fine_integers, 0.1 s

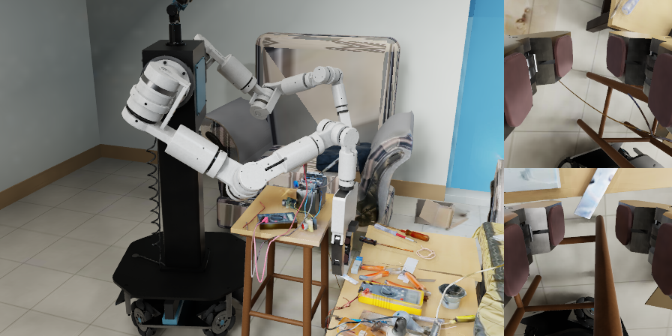R 576 -315 34, 0 0 -100, -40 -91 0, 59. L 682 189 141, 20 -39 -90, -11 -92 38, 40. Base. Camera 363 -1904 956, -5 94 -34, 100 5 0
57563,-31477,3409,-30719,6472,13,5942,68248,18939,14112,27276,-944,3036,4031,0,0,0

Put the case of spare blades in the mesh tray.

57405,-31361,3140,-30711,6490,49,6256,68261,18960,14110,27276,-939,3041,4005,1,2,-3
